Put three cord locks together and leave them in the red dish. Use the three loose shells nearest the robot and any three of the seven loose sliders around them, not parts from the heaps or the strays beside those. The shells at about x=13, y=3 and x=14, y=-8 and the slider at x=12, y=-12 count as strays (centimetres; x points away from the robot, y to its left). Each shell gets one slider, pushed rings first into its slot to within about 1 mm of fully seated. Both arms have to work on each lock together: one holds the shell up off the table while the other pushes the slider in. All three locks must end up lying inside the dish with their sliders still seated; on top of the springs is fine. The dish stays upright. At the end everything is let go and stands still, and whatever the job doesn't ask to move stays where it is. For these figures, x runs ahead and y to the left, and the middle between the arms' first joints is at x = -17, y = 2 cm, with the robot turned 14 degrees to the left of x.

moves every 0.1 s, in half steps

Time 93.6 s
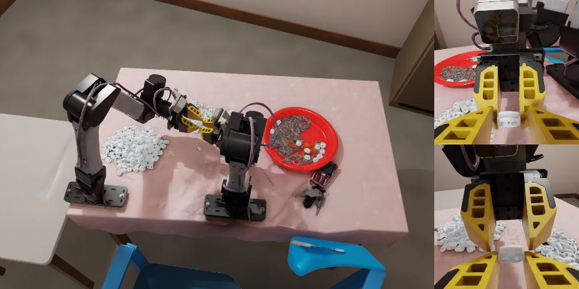C559 R482763428409509541541501591020 L482759426591509460459502409030

L503474497
R499506498 L503472497
R498508496494502501500 L502476499
R498508496494502501500 L501480502
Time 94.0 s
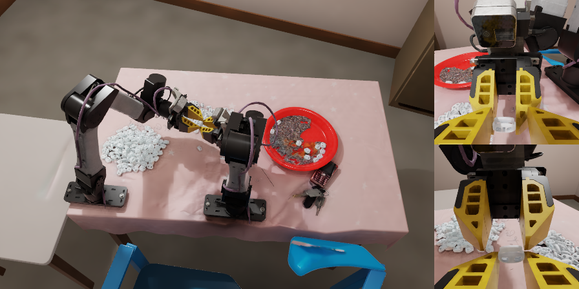C559 R482763428409508541541499591020 L483758425591510459459501409030

R498508496494502501500 L500484504
R500510496494502501500 L500484504
R500508496494502501500 L500482504
R498508496494502501500 L500482504
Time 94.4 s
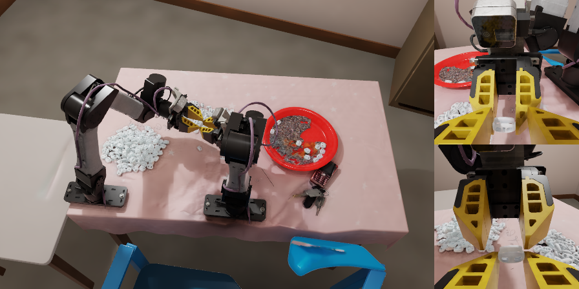C559 R482763428409508541541500591020 L483758425591510459459500409030

R499506498 L500484504
R499506498 L502486504
L502490504
L502492504
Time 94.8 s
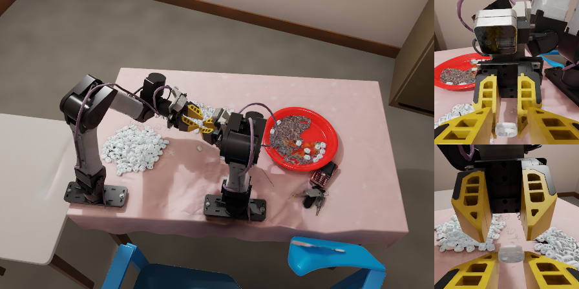C559 R482764428410509542542502591020 L483756425591509460459501409030

L501494502
hold
hold
hold
